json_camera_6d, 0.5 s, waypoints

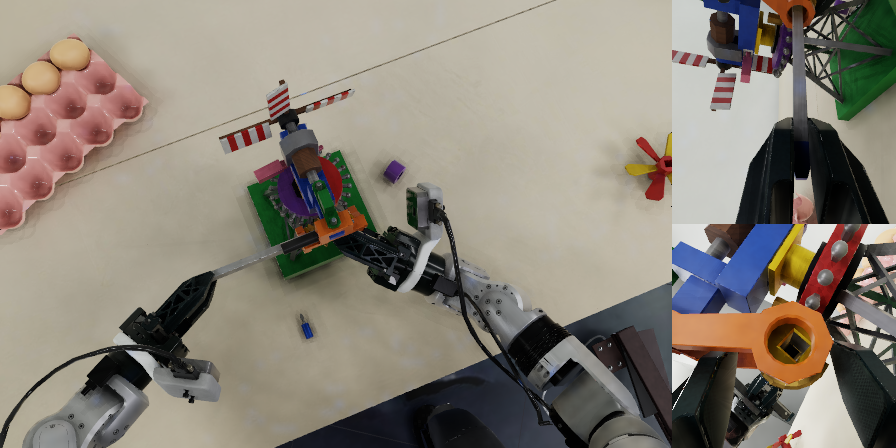R -5 6 747, -88 -40 -26, -19 -21 96, 50. L -135 62 729, 61 -71 35, 8 49 87, 8. Camera 829, 0 -28 -96
{"right": {"position": [-0.005, 0.006, 0.747], "rotation": [0.439, -0.892, -0.108, -0.187, -0.209, 0.960], "gripper": 0.050}, "left": {"position": [-0.135, 0.062, 0.729], "rotation": [0.787, 0.500, -0.362, 0.084, 0.494, 0.865], "gripper": 0.008}}

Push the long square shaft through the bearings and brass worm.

{"right": {"position": [-0.005, 0.006, 0.747], "rotation": [0.440, -0.892, -0.108, -0.186, -0.208, 0.960], "gripper": 0.050}, "left": {"position": [-0.119, 0.056, 0.730], "rotation": [0.784, 0.501, -0.366, 0.088, 0.494, 0.865], "gripper": 0.000}}
